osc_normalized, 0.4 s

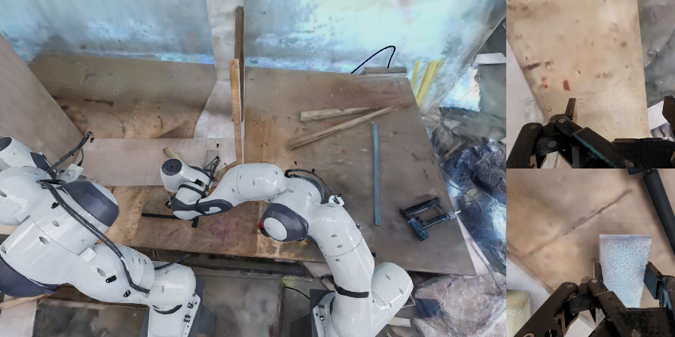R 385 365 41, 8 14 -99, -85 52 0, 47. L 274 728 213, -1 0 -100, -98 18 1, 88. Camera -116 17 1141, 54 3 -84, 8 -100 1

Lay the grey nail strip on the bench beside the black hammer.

[0.015, 0.110, -0.083, 0.002, 0.002, 0.011, 0.86, 0.000, 0.000, 0.000, 0.000, 0.000, 0.000, -1.00]
